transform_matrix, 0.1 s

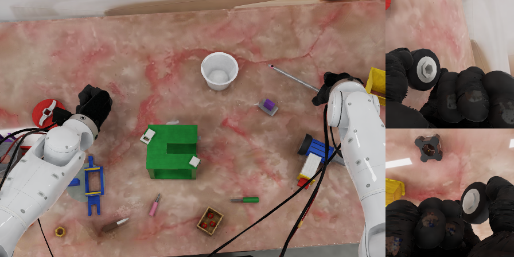R 556 -419 66, 11 40 -91, -72 66 20, 50, tips 0 -116 203, 0 -180 202, 8 -122 129, 21 -120 123, 32 -118 111. L 617 215 64, 55 45 -71, 64 -77 0, 50, tips -18 113 192, -16 177 195, -1 122 125, 9 123 120, 18 125 100. Camera 79 -20 1214, 34 -3 -94, -9 -100 0
right matrix: -0.681 -0.723 0.114 0.556 -0.636 0.662 0.396 -0.419 -0.362 0.197 -0.911 0.066; gripper: 0.050; thumb: 0.000 -0.116 0.203; index: 0.000 -0.180 0.202; middle: 0.008 -0.122 0.129; ring: 0.021 -0.120 0.123; little: 0.032 -0.118 0.111
left matrix: 0.547 0.635 0.546 0.617 0.446 -0.772 0.452 0.215 0.709 -0.004 -0.706 0.064; gripper: 0.050; thumb: -0.018 0.113 0.192; index: -0.016 0.177 0.195; middle: -0.001 0.122 0.125; ring: 0.009 0.123 0.120; little: 0.018 0.125 0.100

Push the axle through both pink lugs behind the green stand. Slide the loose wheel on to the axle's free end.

right matrix: -0.682 -0.723 0.114 0.556 -0.636 0.662 0.396 -0.419 -0.362 0.198 -0.911 0.066; gripper: 0.040; index: 0.000 -0.181 0.202
left matrix: 0.543 0.636 0.547 0.618 0.451 -0.771 0.449 0.213 0.708 0.003 -0.706 0.067; gripper: 0.039; thumb: -0.019 0.113 0.192; index: -0.017 0.178 0.195
